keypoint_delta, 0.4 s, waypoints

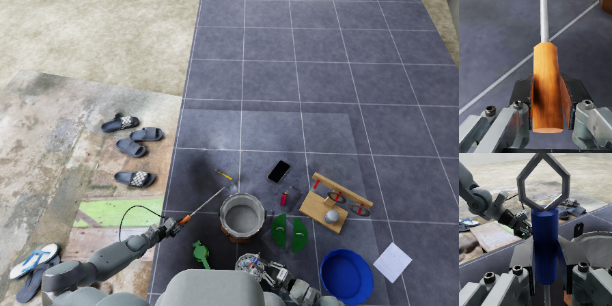R 81 1064 127, -80 20 57, 58 -1 82, 20. L -254 1361 358, 59 60 54, 68 0 -73, 22. Camera 1434, -1 87 49, 100 1 0

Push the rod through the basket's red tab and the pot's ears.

R502500501512500518490500486 L500500500485500516515500484
